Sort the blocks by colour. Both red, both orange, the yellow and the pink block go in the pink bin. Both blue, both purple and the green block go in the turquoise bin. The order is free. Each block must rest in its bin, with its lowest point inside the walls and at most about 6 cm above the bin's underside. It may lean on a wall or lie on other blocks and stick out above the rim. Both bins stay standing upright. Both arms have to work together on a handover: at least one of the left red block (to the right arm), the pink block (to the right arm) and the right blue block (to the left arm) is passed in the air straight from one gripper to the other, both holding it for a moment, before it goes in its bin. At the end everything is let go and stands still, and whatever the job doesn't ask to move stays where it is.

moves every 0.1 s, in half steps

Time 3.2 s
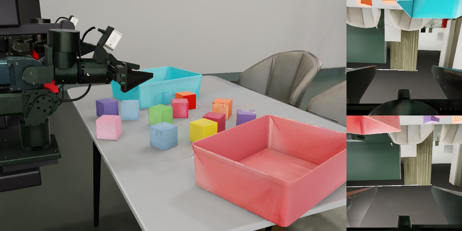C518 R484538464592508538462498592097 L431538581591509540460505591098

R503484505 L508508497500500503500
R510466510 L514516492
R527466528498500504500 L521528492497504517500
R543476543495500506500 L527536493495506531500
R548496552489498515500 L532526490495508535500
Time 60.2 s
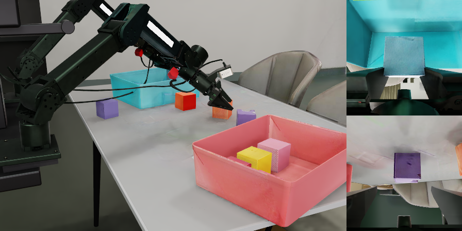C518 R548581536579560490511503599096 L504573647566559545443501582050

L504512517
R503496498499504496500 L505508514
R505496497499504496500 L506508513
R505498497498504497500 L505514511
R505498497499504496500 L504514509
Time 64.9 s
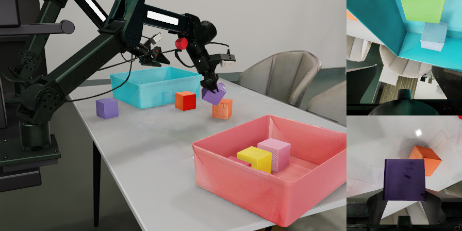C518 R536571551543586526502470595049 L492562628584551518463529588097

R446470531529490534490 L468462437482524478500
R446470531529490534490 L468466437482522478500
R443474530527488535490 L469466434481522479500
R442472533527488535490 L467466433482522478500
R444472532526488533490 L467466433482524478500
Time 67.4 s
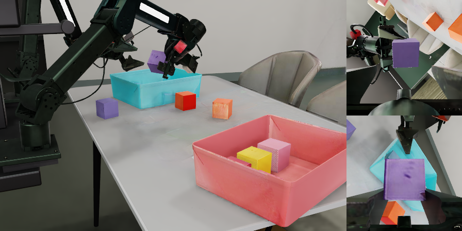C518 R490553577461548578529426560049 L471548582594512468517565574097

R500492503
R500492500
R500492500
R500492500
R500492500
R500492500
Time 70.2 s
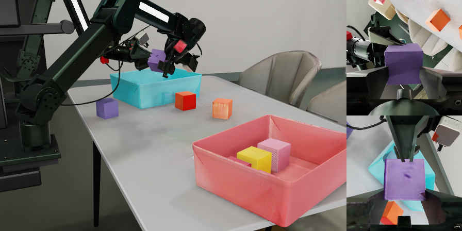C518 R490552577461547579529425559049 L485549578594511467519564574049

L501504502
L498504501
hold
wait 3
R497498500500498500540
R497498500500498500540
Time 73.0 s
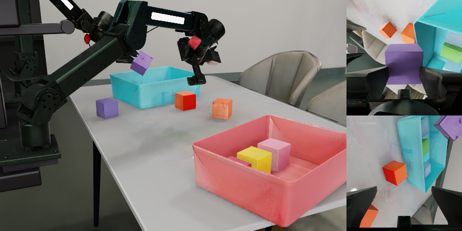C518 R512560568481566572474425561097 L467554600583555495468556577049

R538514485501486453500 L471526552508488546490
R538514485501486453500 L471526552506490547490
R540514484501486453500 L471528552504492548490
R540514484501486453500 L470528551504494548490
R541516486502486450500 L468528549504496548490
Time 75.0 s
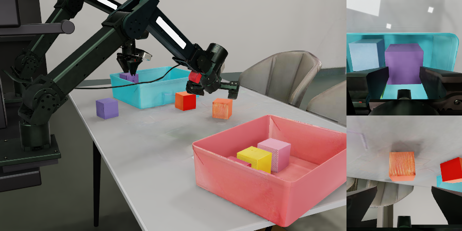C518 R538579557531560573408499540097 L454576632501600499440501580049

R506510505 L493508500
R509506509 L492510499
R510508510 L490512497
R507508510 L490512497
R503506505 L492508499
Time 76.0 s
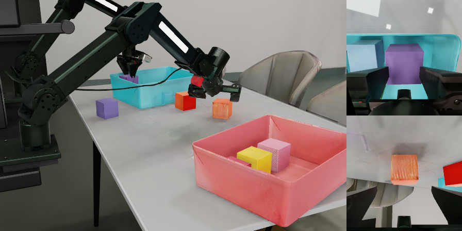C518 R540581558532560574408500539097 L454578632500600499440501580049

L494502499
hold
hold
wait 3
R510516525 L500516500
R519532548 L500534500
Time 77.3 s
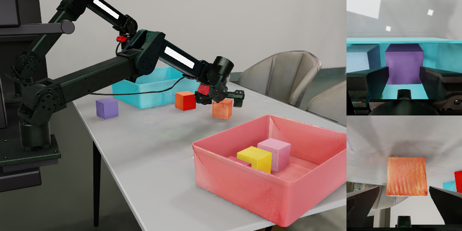C518 R546590571532558575407501538083 L453588631499600498440501580049

R500516507498502504460 L503508500502500499527
R500506500498504501460 L501504502502500499527
R500504500498504501460 L501502502500500500522
R500502500498502501460 L502502499
R499502498498502501460
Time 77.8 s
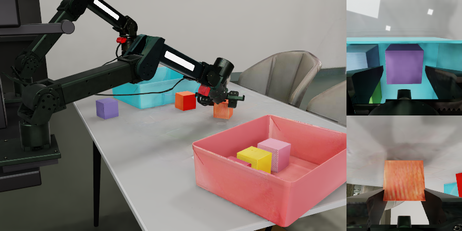C518 R546591571532559575408501538049 L453588632499600498440501580074

R499504498498502501460
hold
R499484496 L500492500
R500466493 L500482500
R506440474500502500490 L500458500
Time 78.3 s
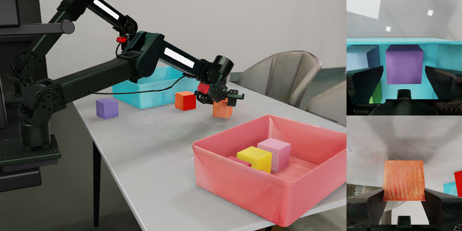C518 R545589570531560573408500539049 L453587631498600498440501580074

R513422456502506499490 L504436502
R520424445502512499490 L503418500
R525434438504520499490 L500412497
R521452436503528500490 L498422497
R518458436501532502490 L497434495
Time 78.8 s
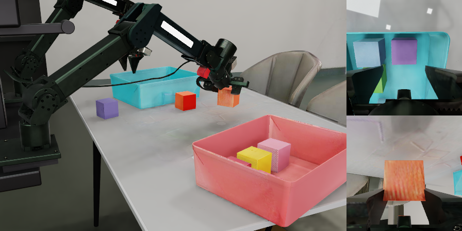C518 R549575556541561568415499552049 L454570632499600499441501580074

R521456436502536499490 L497456495
R522456433502538499490 L498470497
R524462430502538499490 L499484498
R526466426503538500490 L499492498
R528468424503538500490 L499494498
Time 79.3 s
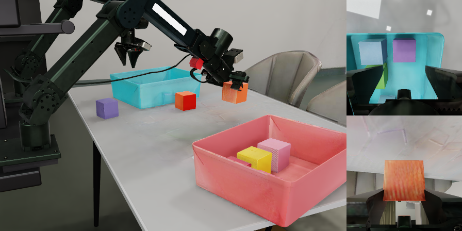C518 R552568540557562554432499573050 L453565632498600498441501581074

R525468424502538499490 L502496499
R523470425502538499490 L500496500
R523474425502538499490 L500494500
R524476422501540502490 L500496500
R523478421501540502490
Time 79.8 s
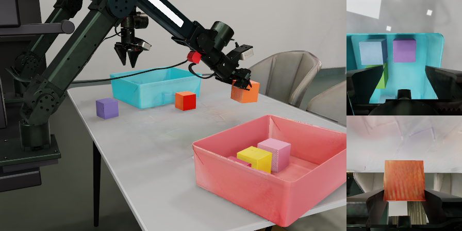C518 R557563523569563534457498590050 L453565632498600498441501581074

R521482419501538502490
R521484419500538500490
R520486417498540501490
R520486417500540503490
R520490417501538502490
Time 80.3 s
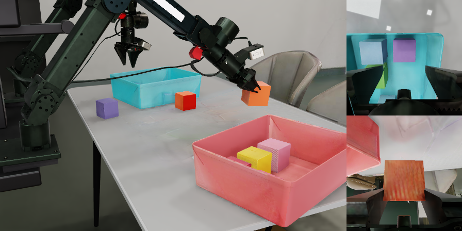C518 R561560507575565514482499598050 L453565632499600498441501580074

R522488416500538500490
R520486417500540500490
R521488419500540500490
R521490419500540500490
R522496416498540501490
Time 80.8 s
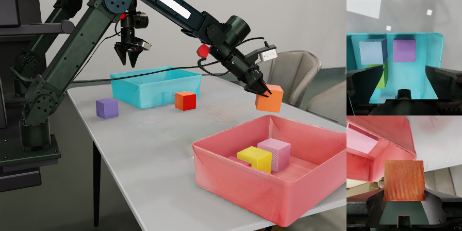C518 R566559486574566490515499599050 L453565632499600498441501580074

R519504416498538501490
R519506419498538501490
R520508417498540501490
R519508419498540501490
R519514419498540504490
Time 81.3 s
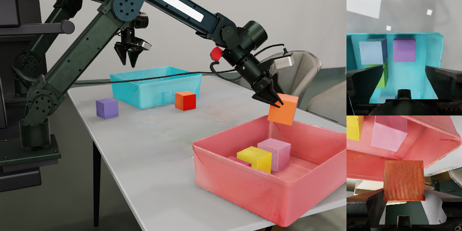C518 R571561468567567468543500590050 L453565632499600498441501580074

R519516419498540504490
R517522420497540502490
R517526422497540502490
R517532427497534502490
R516538428497530502490
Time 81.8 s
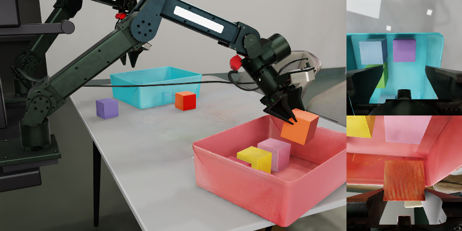C518 R577568452554568451566501575050 L453565632499600498441501580074

R517544437497522502490
R517548444497516502490
R510530466498510501490
R508522480
R509518484
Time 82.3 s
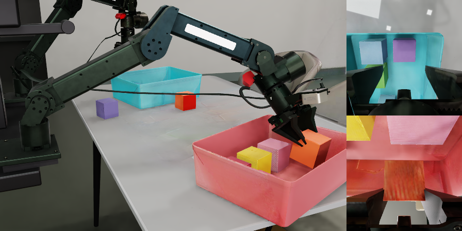C518 R580577442548569446573502568050 L453565632499600498441501580074

R508530490
R504534495
R499532496
R499528496
R499522496
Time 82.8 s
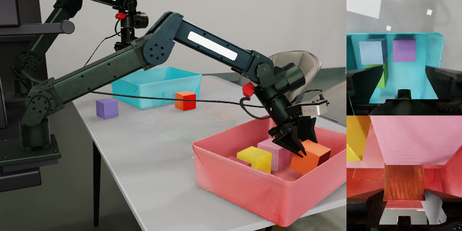C518 R580584442548569446573502568050 L453565632499600498441501580074

R499520496
R499520496
R499518496
R498516494497500500525
R498516494497500500525
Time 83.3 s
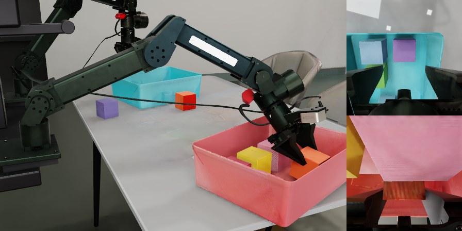C518 R580588442549569446573501568061 L453565632499600498441501580074

R499508496497500502521
R501500494
R498502494
R498500494
R498500494
R498500494
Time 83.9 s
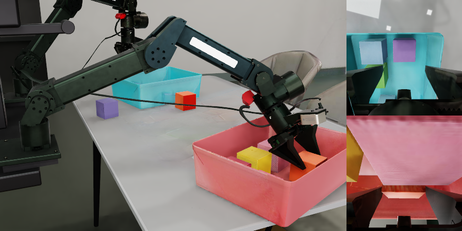C518 R580588442548569446573502568074 L453565632499600498441501580074

R498500494
R499500496
hold
hold
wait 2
R500490500 L515496490
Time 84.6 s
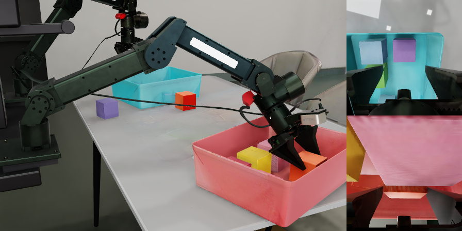C518 R580588442548569445573503568074 L454565632499600498440501580074

R500482500 L528494480502502499500
R500460500 L546494468505502497500
R501436502 L558498457508504497500
R503418500 L565496457508504494500
R501414502 L563496461510502493500
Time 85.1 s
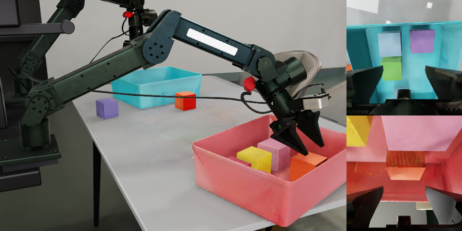C518 R581577441548568445573503568074 L466562623503600503443499582074

R498442501 L540500477507500495500
R496454501 L540502477509500496500
R497456502 L550502470511502495500
R500460503 L566502461513502494512
R500470503 L569504456510504493512
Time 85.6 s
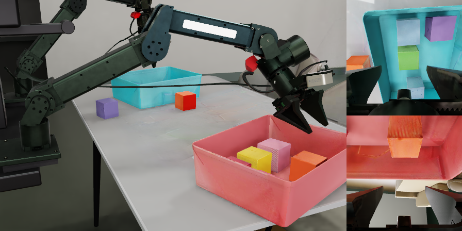C518 R581566441548568445573503568074 L478562615508599511445495583082

R496492501 L566508459511502495506
L562508464513502494500
L564512462513502494500
L566512461513502494500
L564518462513502494500
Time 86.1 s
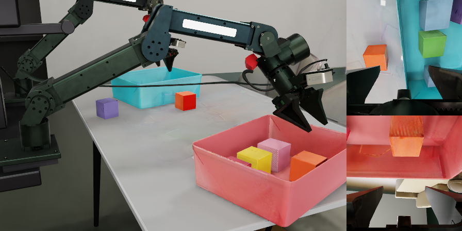C518 R581566441548568445573504568074 L493563605514597519448491585085

L561522462513502494500
L561530465514502492500
R501496502 L559534466514502492500
L538524481508500494500
L528528488507500495500
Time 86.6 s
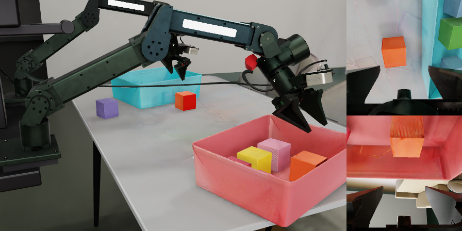C518 R580566441548568445573504568074 L505569596519595526449487585085

L527532493507500495500
L530538487509502496500
L519530489506500498500
L513526494
L508528497
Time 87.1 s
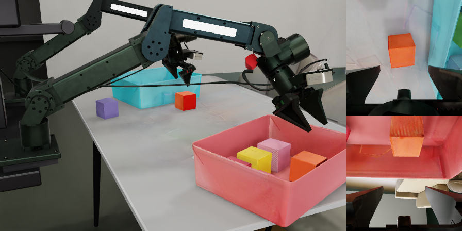C518 R581565441548568445573504568074 L509574594522593529450486585085

L505530504
L503530500
L503526500
L502524499
L503526498
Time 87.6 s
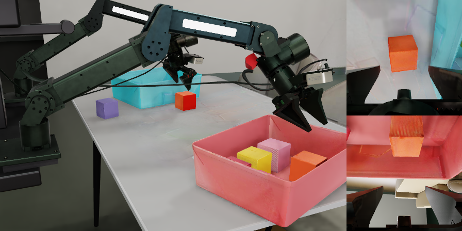C518 R581565441548568445573503568074 L510578594522593529449486585085

L503524498
L502518499
L501512502
L501510502
L500508500
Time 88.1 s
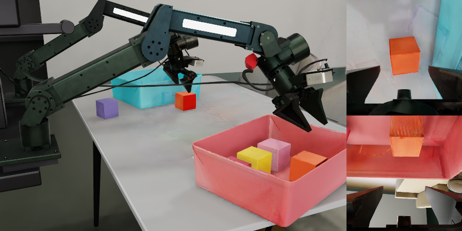C518 R581565441548568445573503568074 L510580593522593529449486585085

L498506501
L501506502
L500506500
L500504500
hold
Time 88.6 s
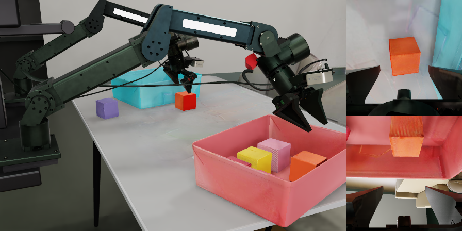C518 R581565441548568445573503568074 L510580594521593530449485585085

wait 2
L505520507
L509540513
L510548518
L511542519
L512524514500502497492
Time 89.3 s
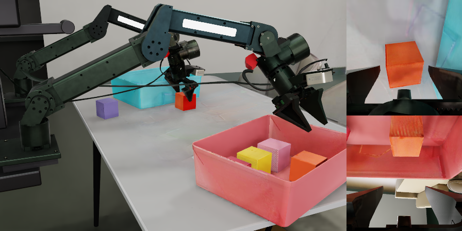C518 R581565441548568445573503568074 L511590596520593530448484584083

L510514508500504497492
L508504504500502497460
L504502502500502500460
L501500502500502500460
L500500500500502500460
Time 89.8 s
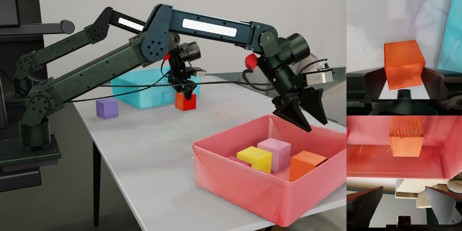C518 R581565441548568445573503568074 L513591597522593530449484585052

L500500500500502500460
L500498500500500500460
R492496510502500499500 L500476493
R485490520 L499456484
R476482536514496500500 L505438465491502494490
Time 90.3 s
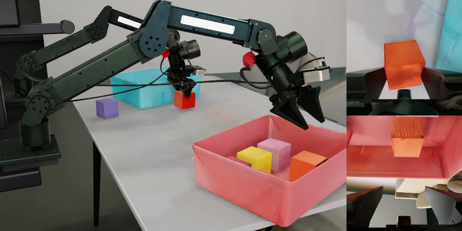C518 R579564443548569446573503568074 L512587596521593530449484585052

R469480546526494502500 L511430453486504488490
R476484536523494501500 L512448458486504488490
R476486536527494503500 L509464457478508486490
R470490538535492508500 L511470453469510480490
R464484547541490510500 L517462454464512474490
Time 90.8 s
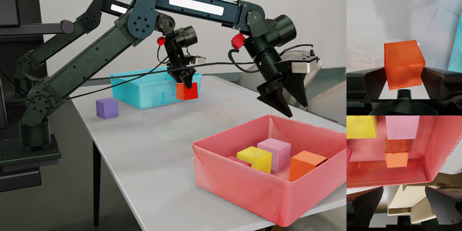C518 R572559454549581467569488572074 L513577585532594513454504589052

R464480547543490509500 L524456454464512469490
R463486548542492512500 L525460448464512469490
R463488548542492515500 L523462445463512472490
R461486549543492516523 L523460445463512472490
R460484548543494516523 L523458445462512470490
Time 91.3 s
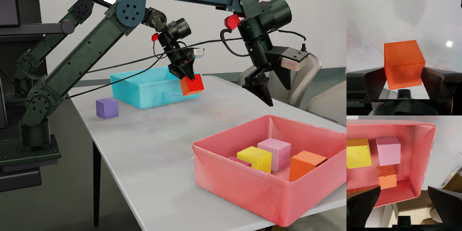C518 R564554466542591500567469568089 L517570574550585485465537586052

R463480548542494515513 L524460447464512469490
R463480548541494517500 L524460447464514469490
R461482549541494520500 L523458445464514469490
R461482549541494520500 L523456445462514470490
R462482551541494520500 L523456445462514470490
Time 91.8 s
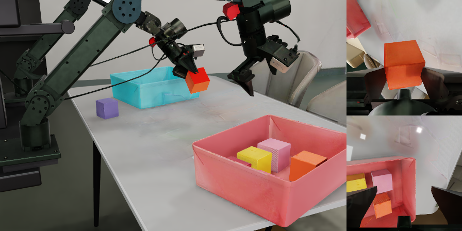C518 R556549477529590532569457559096 L521563562563565458482565574052

R462478551541496520500 L520456445461514469490
R464474550541496520500 L520456445461514469490
R464476550539494521500 L521452443463514468490
R464476550540494523500 L520454442464514469490
R462480551539494524500 L518462441463516472490
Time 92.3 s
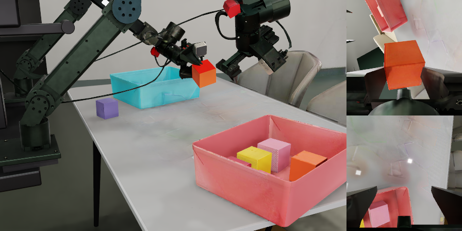C518 R548543489514579559574452547096 L526556551570536438504585553052

R462482551538494527500 L515466441463516472490
R462482551538494527500 L514464444462516470490
R462484554537494528500 L514462444462516470490
R462482554537494528500 L511460443464516469490
R463488552530494525500 L509460447469514473490
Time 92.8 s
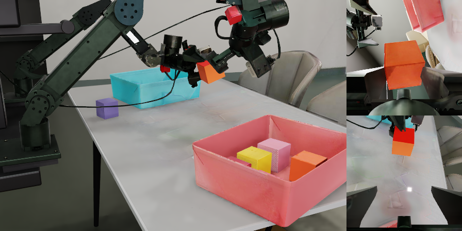C518 R540537500498561580582455536096 L530551538567502426526593526052

R467490547524494520500 L508462455474512477490
R476492539518496515500 L505468465479510481490
R483492529512498511500 L503478476484508487490
R489494522509498506500 L502482479490506492490
R491496519 L502484479494504495490
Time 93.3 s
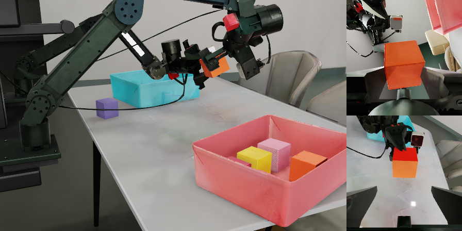C518 R536536507491552585584459534096 L531546532563486424536593512052

R491500516 L502488479497502495490
R492498513 L503492481497502495490
R492498513 L503492483
R492500513 L504492485497502495490
R494500512 L504492485
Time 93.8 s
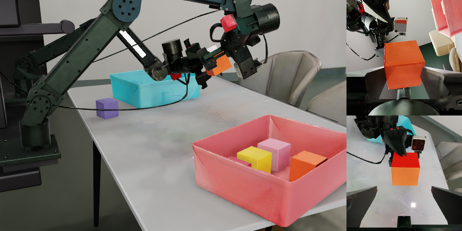C518 R535536510491551585585459534096 L532544528561482423538592509052

R496500508 L502494489
R498500504 L501496494
R498502501
hold
hold
hold
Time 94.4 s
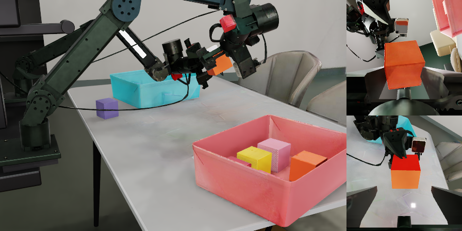C518 R535536511491551586585459534096 L533544527561481423539592509052

hold
hold
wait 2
R497510519
R496518537
R498522543
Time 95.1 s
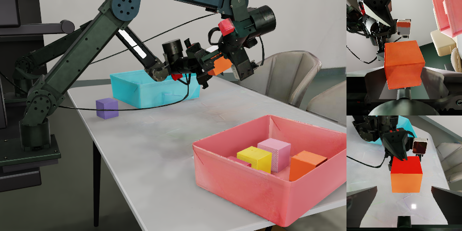C518 R534538515490550586585459534096 L533544527561481423539592509052

R500520534
R503522525
R505520518
R504518517
R504518512
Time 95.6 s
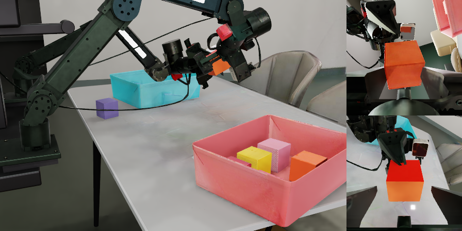C518 R533541521490550586585458534096 L533544527561481423539592509052

R501516512
R502516510498502501460
R502516513497502500460
R502514510497502500460
R502512506497500500460
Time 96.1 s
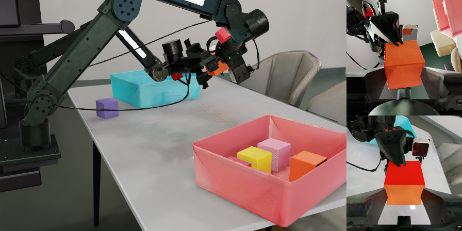C518 R534542523491550586585458533052 L533544527561481423539592509052

R501510502498500501460
R501508502498500501460
R500508503498500501460
R500508503498500501460
R501508502
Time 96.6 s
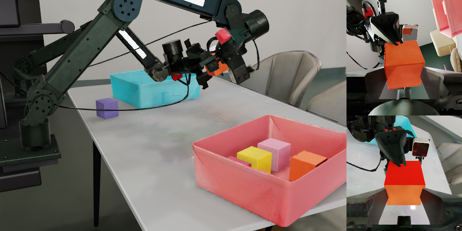C518 R534542523491550586585459533051 L533544527561481423539592509051

R501506502
R500506500
R499504498
hold
hold
L498498501499500498540
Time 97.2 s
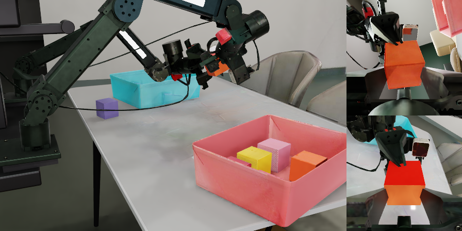C518 R534543523491550586585459533051 L533544527561481423539592509054

L498498501499500498540
L500498500500500500540
R502494499 L502504499501500502520
R503494500 L501506502500498503505
R501494502
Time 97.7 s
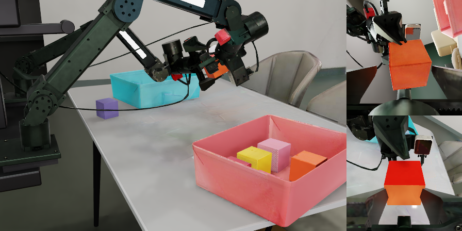C518 R533544523490552585585460534051 L533544527561481423540591508097

R501494502
R501494502
R504492488 L496502505
R506490477 L494502512
R511486453499500496490 L481506525
